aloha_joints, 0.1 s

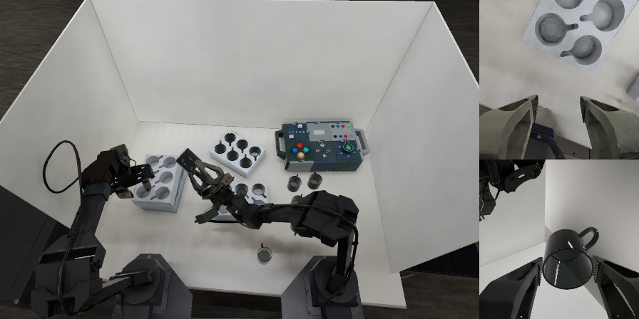R joints 56 17 38 0 -90 -79, 270 116 389, 45 67 59, -14 -60 79, 51. L joints 8 -17 33 -1 72 -16, 262 323 242, 1 -1 -100, 39 -92 1, 46. Camera -104 -24 1030, 53 2 -85, 0 -100 -2
[0.142, -0.295, 0.582, -0.016, 1.257, -0.277, 0.68, 0.975, 0.304, 0.658, -0.008, -1.570, -1.375, 0.75]

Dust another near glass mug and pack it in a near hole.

[0.142, -0.295, 0.582, -0.016, 1.257, -0.277, 0.68, 0.969, 0.286, 0.681, 0.001, -1.517, -1.352, 0.53]
